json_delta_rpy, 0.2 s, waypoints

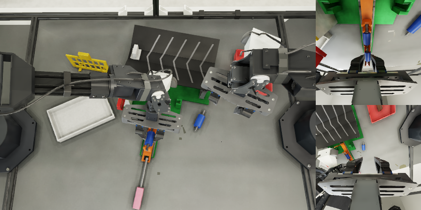R 39 -166 188, 0 0 -100, -45 -89 0, 43. L -13 22 60, -34 8 -94, -21 -98 -1, 21. Camera -146 -1 780, 30 0 -95, -1 -100 0

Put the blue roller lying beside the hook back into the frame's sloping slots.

{"right": {"rotation": {"roll": 0.0, "pitch": 0.0, "yaw": -0.1}, "grip": 0.71}, "left": {"position": {"x": -1.0, "y": 0.2, "z": -4.4}, "rotation": {"roll": 0.5, "pitch": 0.4, "yaw": 0.0}, "grip": 0.65}}
